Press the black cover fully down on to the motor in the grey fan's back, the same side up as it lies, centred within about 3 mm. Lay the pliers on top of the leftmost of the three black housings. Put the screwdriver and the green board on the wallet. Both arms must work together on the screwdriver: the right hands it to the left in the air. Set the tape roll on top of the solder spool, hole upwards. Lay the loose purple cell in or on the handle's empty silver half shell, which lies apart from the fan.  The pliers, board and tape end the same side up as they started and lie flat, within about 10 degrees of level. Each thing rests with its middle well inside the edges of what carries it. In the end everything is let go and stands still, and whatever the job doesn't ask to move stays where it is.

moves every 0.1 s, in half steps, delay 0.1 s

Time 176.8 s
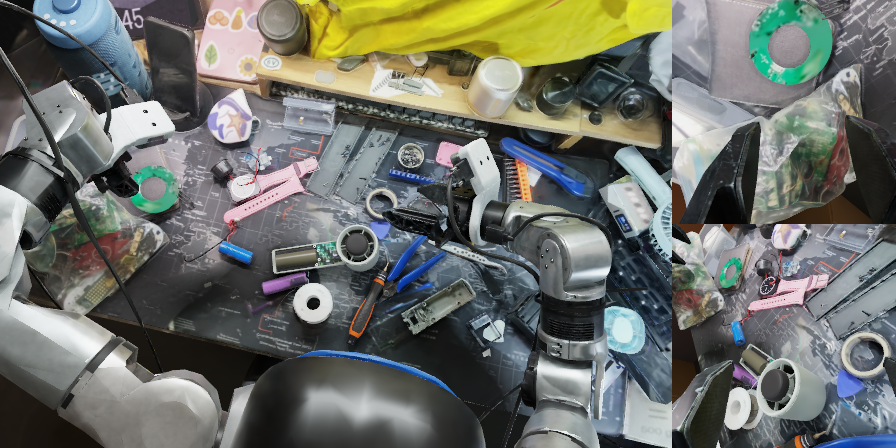C574 R518653299421551534561558554082e560633244 L429655305492600501557506418044e431593265

R440536497489464449500e468448572
R461534498493468446500e467446564
R480530502497474446500e467446556
R498524509500478445500e467446548
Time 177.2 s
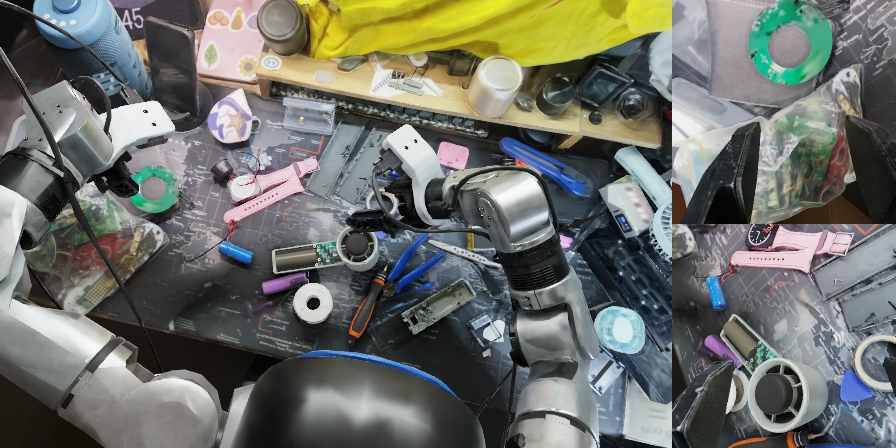C574 R509660299436575516565542564082e555625256 L429655305492600501557506418044e431593265

R513518514505484446500e470448539
R522510518507486447500e470450533
R525502521508490453500e473454526
R525494523510492459500e474460522
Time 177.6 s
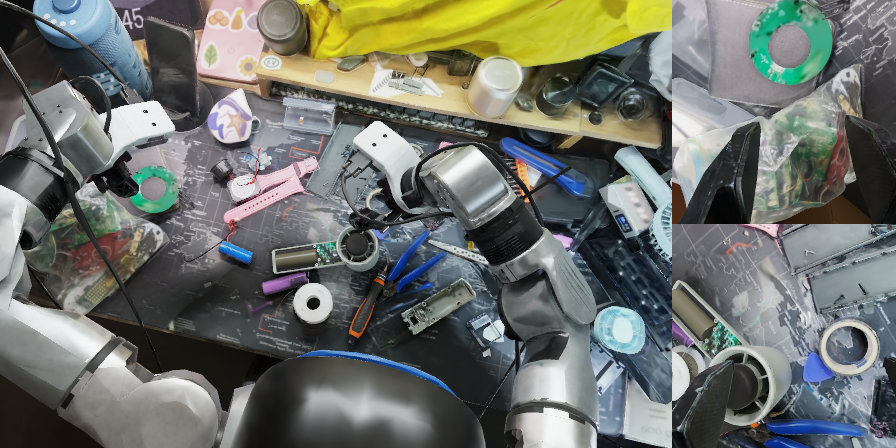C574 R512663302461591513568519570082e550617262 L429655305492600501557506418044e431593265

R523490522509494467500e481466516
R519486521509496476500e484472512
R510486516509496484500e490480508
R500486510507498492500e493488506
